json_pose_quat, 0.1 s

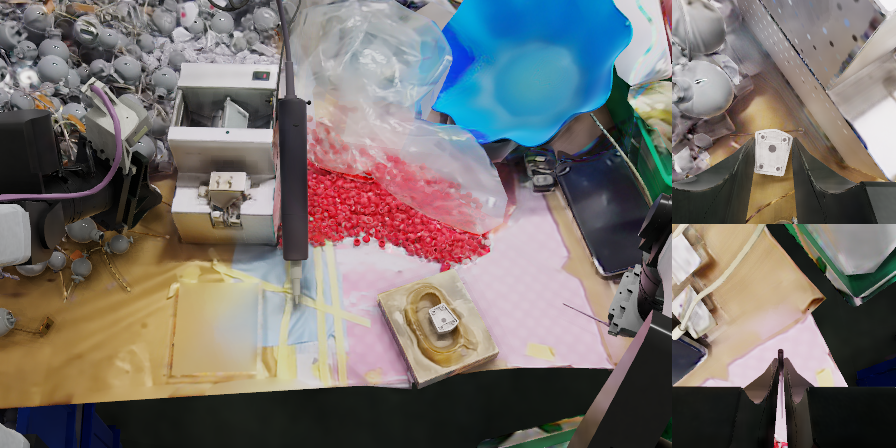R 292 -352 65, 2 -29 -96, -93 34 -12, 3. L 393 233 46, 75 -39 -53, -46 -89 0, 26. Camera -64 -85 813, 50 8 -86, 16 -99 0
{"right": {"position": [0.292, -0.352, 0.065], "rotation": [0.075, 0.562, -0.815, 0.125], "gripper": 0.003}, "left": {"position": [0.393, 0.233, 0.046], "rotation": [0.114, 0.851, -0.208, 0.469], "gripper": 0.026}}

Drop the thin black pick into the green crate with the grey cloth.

{"right": {"position": [0.262, -0.365, 0.071], "rotation": [0.070, 0.618, -0.772, 0.133], "gripper": 0.000}, "left": {"position": [0.383, 0.236, 0.073], "rotation": [0.088, 0.842, -0.193, 0.497], "gripper": 0.022}}
